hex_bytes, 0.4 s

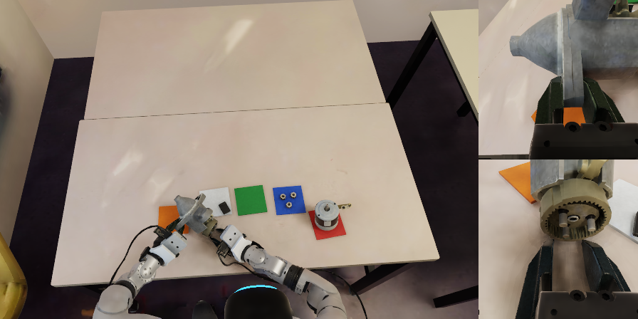R -73 1073 327, -76 36 54, 58 1 81, 26. L -177 1019 344, 38 29 88, 66 58 -48, 16. Camera 1085, 0 88 48, 100 0 0

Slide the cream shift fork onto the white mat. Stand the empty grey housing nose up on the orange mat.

7F38007DF8048067FEAF798782477593184DB80FFF
